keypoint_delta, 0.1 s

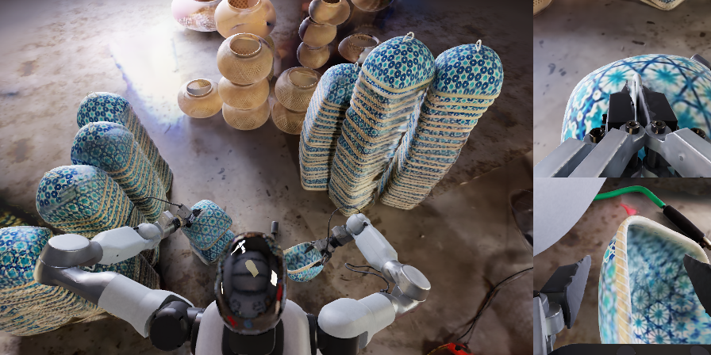R 192 1357 437, -68 67 -30, -35 6 93, 69. L -309 1220 628, 51 55 66, 71 16 -69, 5. Camera 1604, 0 83 55, 100 0 0

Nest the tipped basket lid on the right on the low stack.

R501525493513503489504508495 L500500500496499504504501496
